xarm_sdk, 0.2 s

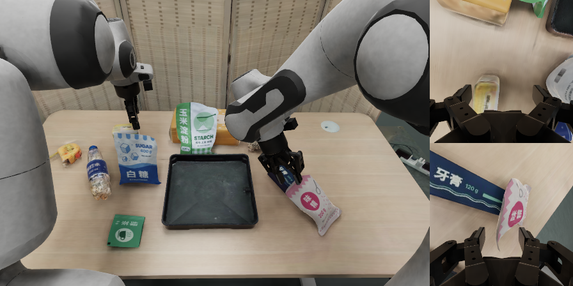R 434 -186 109, -33 -49 -81, -45 -67 59, 48. L 641 315 130, -2 -6 -100, -96 -28 4, 85. Camera -73 26 722, 72 1 -69, 5 -100 3
right.set_servo_cartesian([433.6, -185.5, 109.2, 144.0, 0.0, -34.1])
right.set_gripper_position(477)
left.set_servo_cartesian([641.0, 314.8, 129.8, 177.7, -2.7, -73.6])
left.set_gripper_position(849)

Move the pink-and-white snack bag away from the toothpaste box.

right.set_servo_cartesian([426.7, -200.7, 79.7, 145.0, -0.2, -34.6])
right.set_gripper_position(480)
left.set_servo_cartesian([650.5, 353.7, 124.1, 179.5, -0.6, -76.1])
